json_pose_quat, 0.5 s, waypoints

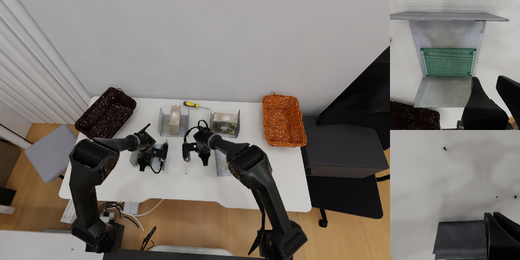R 351 -46 81, 2 -4 -100, 99 13 2, 4. L 309 222 103, 1 20 -98, -100 6 0, 29. Camera 0 -25 1021, 46 2 -89, 5 -100 0
{"right": {"position": [0.351, -0.046, 0.081], "rotation": [0.021, 0.661, 0.750, -0.006], "gripper": 0.004}, "left": {"position": [0.309, 0.222, 0.103], "rotation": [0.075, -0.682, 0.724, 0.069], "gripper": 0.029}}

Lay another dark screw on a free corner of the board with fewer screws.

{"right": {"position": [0.372, -0.115, 0.121], "rotation": [0.084, 0.657, 0.748, -0.042], "gripper": 0.000}, "left": {"position": [0.296, 0.136, 0.120], "rotation": [0.025, -0.683, 0.730, 0.023], "gripper": 0.030}}
